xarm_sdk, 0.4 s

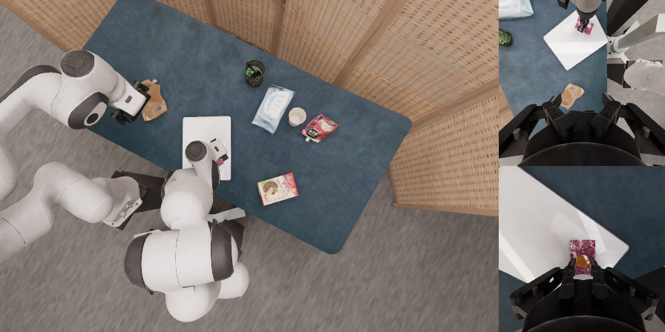R 310 -10 33, -1 0 -100, -41 -91 1, 27. L 333 248 314, 0 2 -100, -100 1 0, 85. Camera 293 -221 1186, 8 5 -99, 53 -85 0
right.set_servo_cartesian([310.0, -9.6, 32.8, 179.6, 0.6, -24.2])
right.set_gripper_position(272)
left.set_servo_cartesian([333.2, 247.8, 313.8, -179.9, 1.0, -90.3])
left.set_gripper_position(850)

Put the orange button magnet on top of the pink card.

right.set_servo_cartesian([310.1, -10.8, 35.2, 179.7, 0.4, -24.1])
right.set_gripper_position(4)
